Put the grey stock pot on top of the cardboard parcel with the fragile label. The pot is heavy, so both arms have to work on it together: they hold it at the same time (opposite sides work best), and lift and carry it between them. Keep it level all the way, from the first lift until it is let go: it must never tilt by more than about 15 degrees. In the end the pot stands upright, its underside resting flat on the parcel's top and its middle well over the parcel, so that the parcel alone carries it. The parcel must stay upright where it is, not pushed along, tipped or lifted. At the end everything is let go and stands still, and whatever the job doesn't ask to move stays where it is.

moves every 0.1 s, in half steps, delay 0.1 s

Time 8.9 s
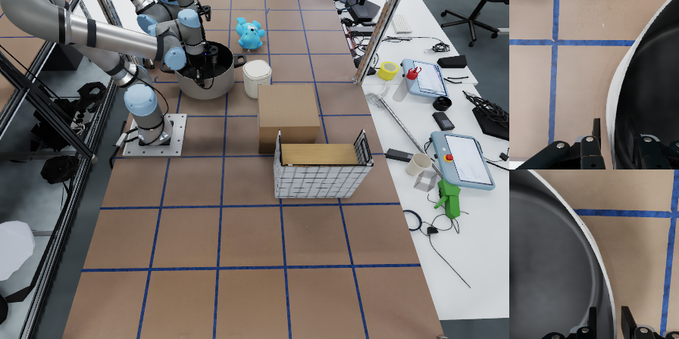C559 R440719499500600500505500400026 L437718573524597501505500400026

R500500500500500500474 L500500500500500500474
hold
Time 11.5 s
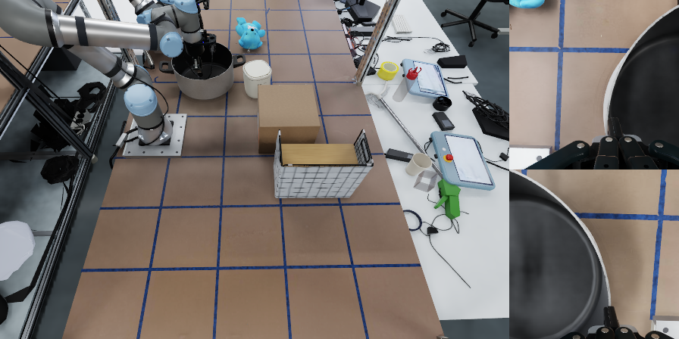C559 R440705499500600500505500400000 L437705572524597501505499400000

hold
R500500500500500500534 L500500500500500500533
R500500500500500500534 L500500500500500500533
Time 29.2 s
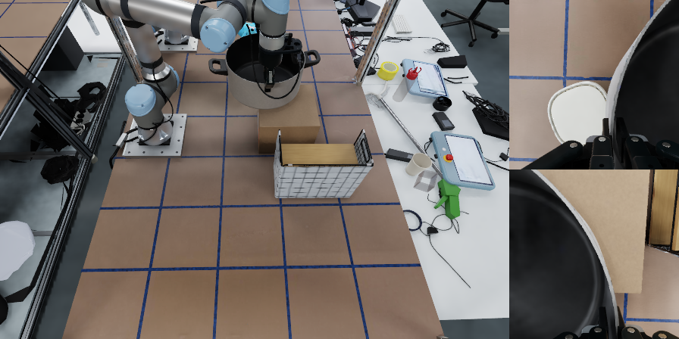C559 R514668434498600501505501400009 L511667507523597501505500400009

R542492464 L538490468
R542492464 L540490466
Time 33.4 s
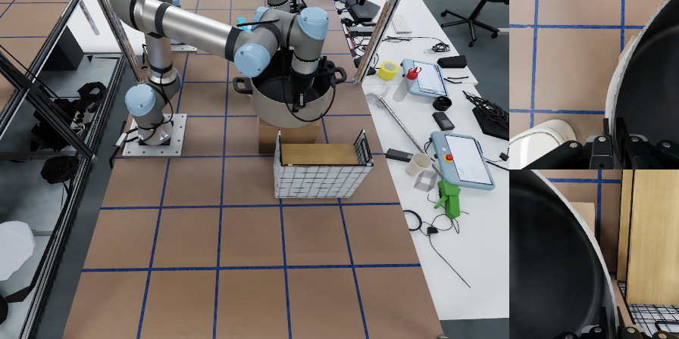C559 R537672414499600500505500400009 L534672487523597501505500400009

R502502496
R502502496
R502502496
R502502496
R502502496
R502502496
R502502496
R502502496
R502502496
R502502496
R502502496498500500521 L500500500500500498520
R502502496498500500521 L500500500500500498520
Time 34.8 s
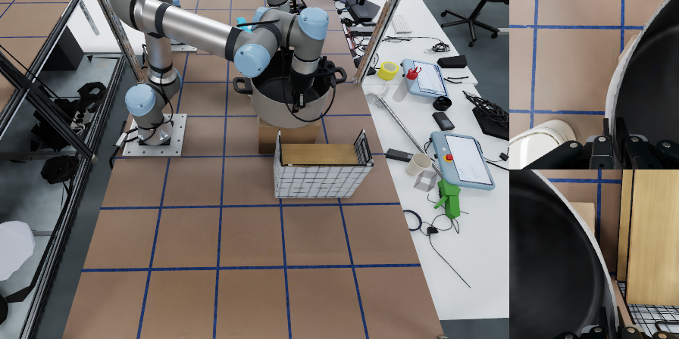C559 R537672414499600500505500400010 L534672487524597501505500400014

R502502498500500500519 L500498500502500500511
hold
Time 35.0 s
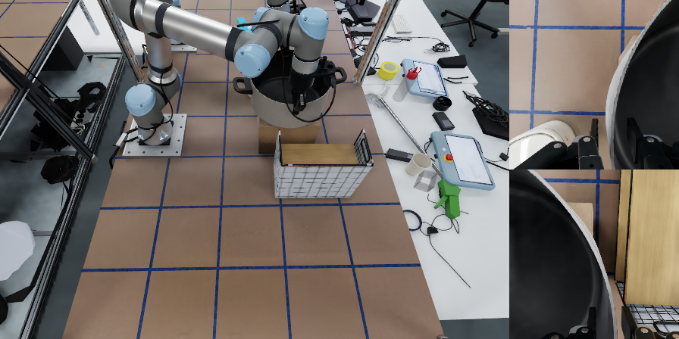C559 R537672413499600500505500400028 L535672487524597501505500400029

hold
hold
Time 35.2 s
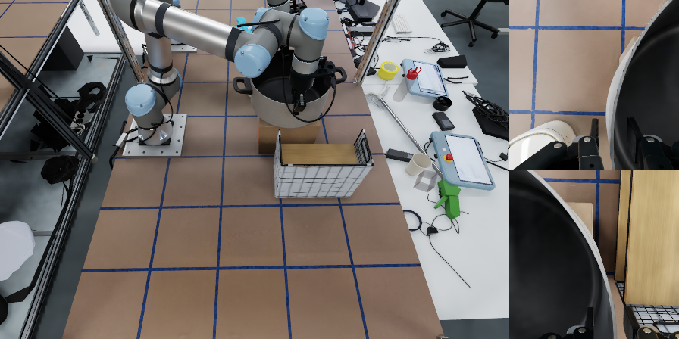C559 R538672413499600500505500400030 L535672487524597502505501400029

hold
hold
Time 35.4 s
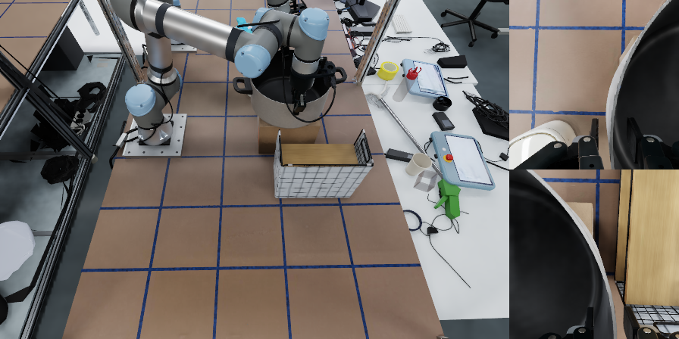C559 R538672413499600500505500400030 L535672487524597502505501400029

hold
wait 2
R498488498500500498532 L498488500498500500532
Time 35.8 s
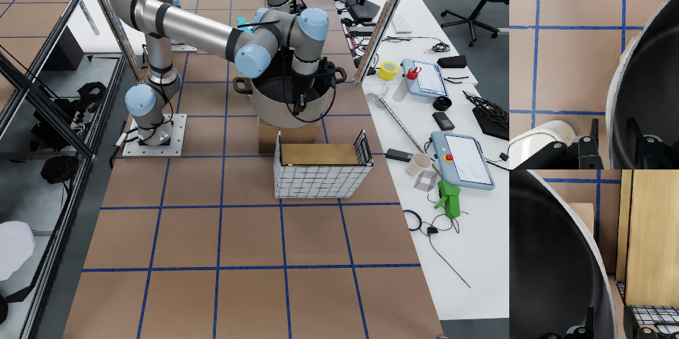C559 R538672413499600500505500400030 L535672487524597502505501400029

R496476498500500500532 L496476500498500500532
R494464498500500500532 L494464500498500500532
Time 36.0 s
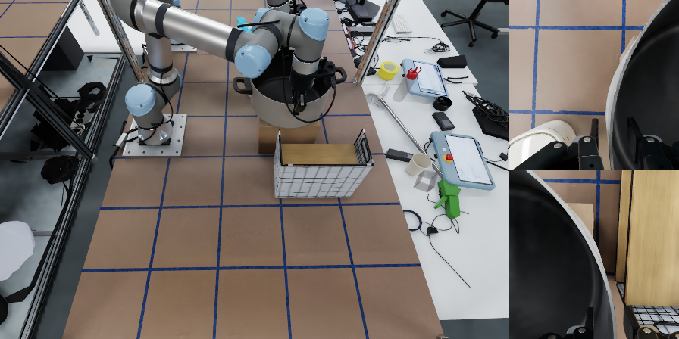C559 R538672413499600500505500400030 L534672487524597502505501400029

R492454500500500500532 L494454500500500500531
R492450500500500500524 L494446500500500500517
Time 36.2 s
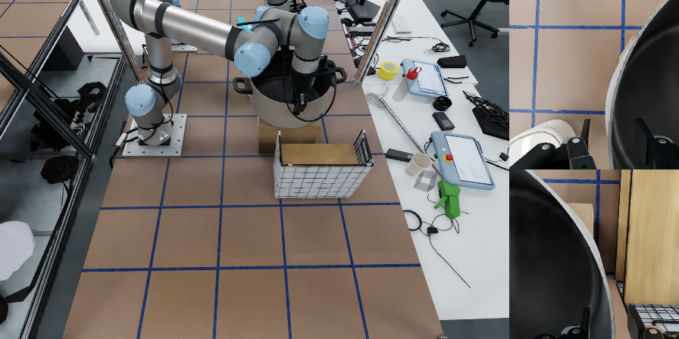C559 R537671413499600500505500400045 L534670487524597502505501400051

R492448500500500500510 L492444500
R492448500 L492448500
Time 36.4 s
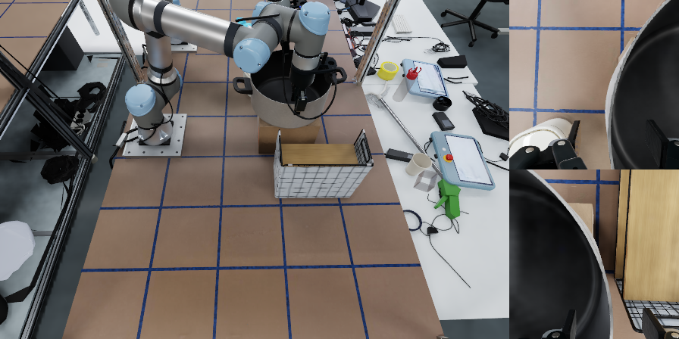C559 R537668413499600500505500400062 L534667487524597502505500400061

R492458500 L494462500
R488460500500500498526 L490464500500500500527
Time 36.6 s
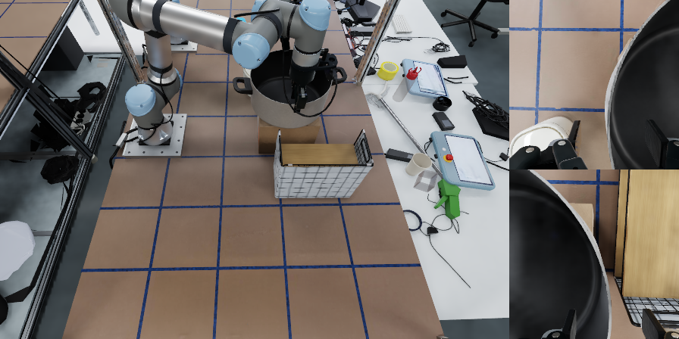C559 R537665413499600500505500400062 L533664487524597502505501400061

R482462500500500498526 L484464500500500500527
R478460500500500498526 L478462500500500500527
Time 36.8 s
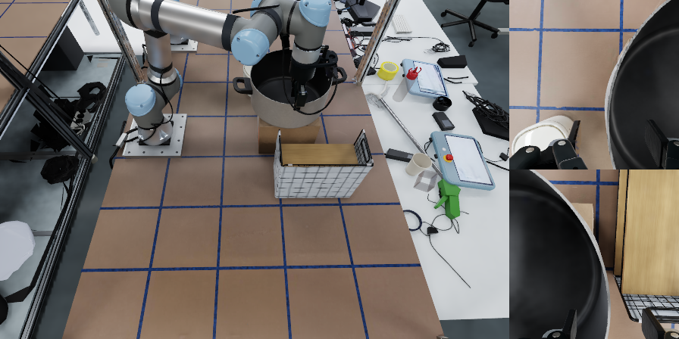C559 R536663413499600500505500400062 L533662487523597502505501400061

R474458500500500500526 L476458498500500498526
R472458500498500500519 L472454500500500498513
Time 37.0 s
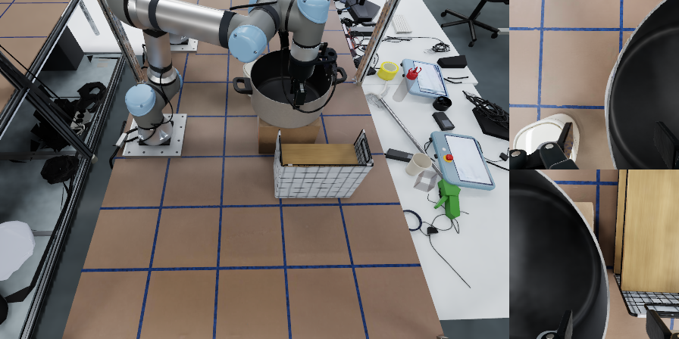C559 R535660413499600500505500400076 L532660487523597502505501400081

R474460500498500500505 L474454500
R480470500 L480464500
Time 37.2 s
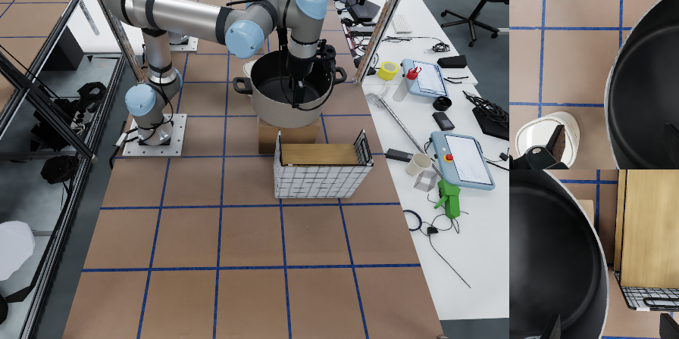C559 R534658413499600500505500400088 L530658486523597502505501400087

R486478500 L486474500
R492488500 L492482500
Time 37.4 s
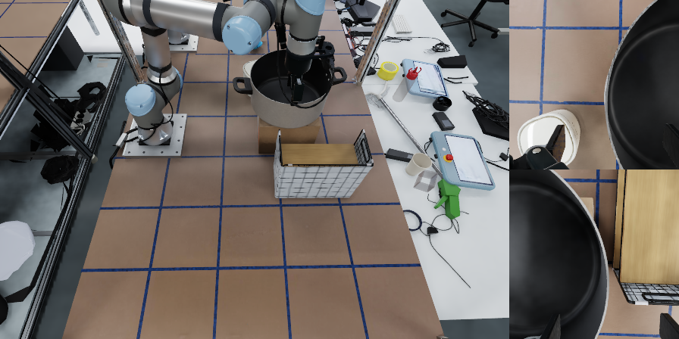C559 R532656413499600500505500400088 L529656486524597502505501400087

R494492500 L496488500
R496496500 L498490502
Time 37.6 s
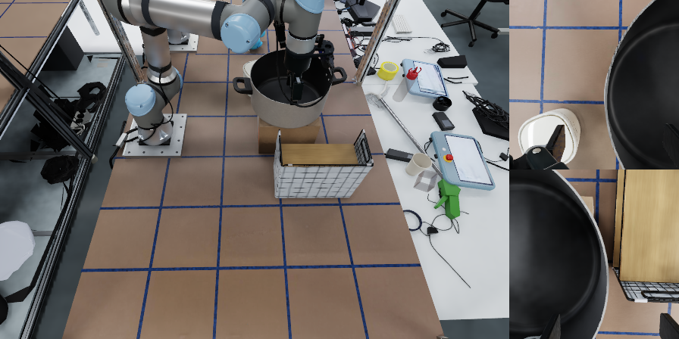C559 R532655413499600500505500400088 L529655486524597502505501400087

R496496500 L498492502
L498494502
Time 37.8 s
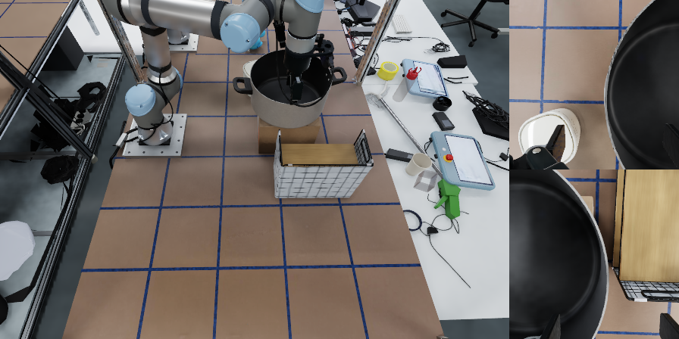C559 R532655413500600500505500400088 L528655486524597502505501400087

L500494502
L500498500
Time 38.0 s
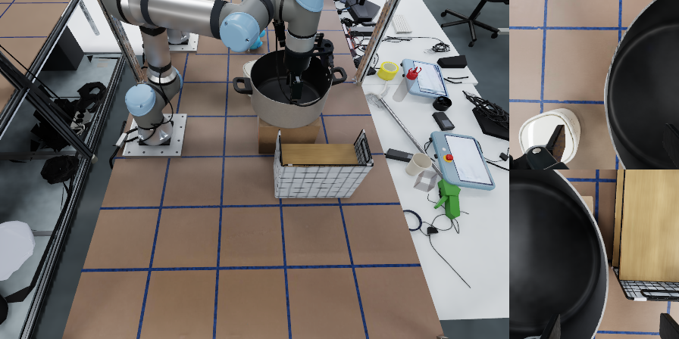C559 R531655413500600500505500400088 L528654486524597502505501400087

hold
hold
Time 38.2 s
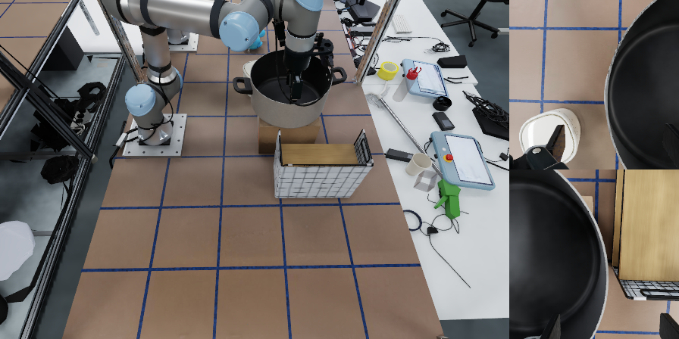C559 R531655413500600499505499400088 L528654487524597502505501400087

hold
hold
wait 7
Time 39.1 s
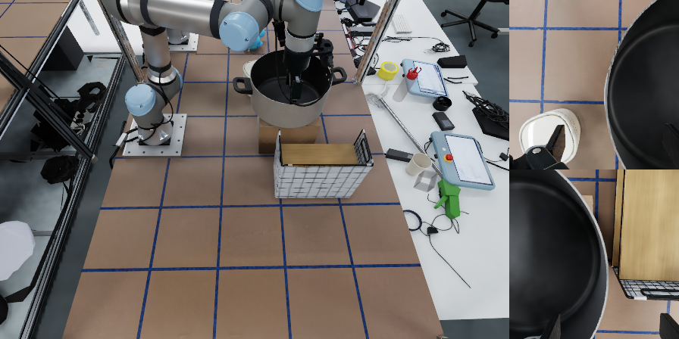C559 R531655413500600499505500400088 L528654486524597502505501400087

hold
hold
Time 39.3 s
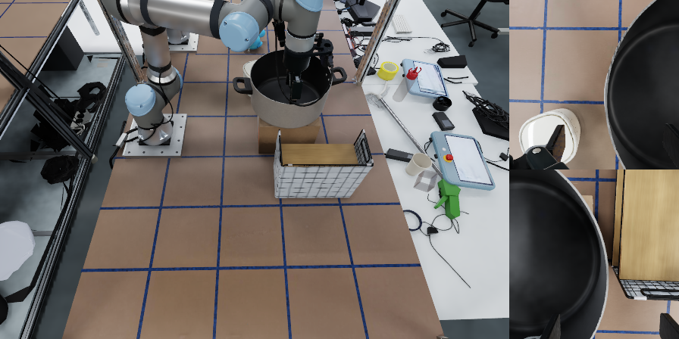C559 R531655413500600499505500400088 L528654486524597502505501400087

done
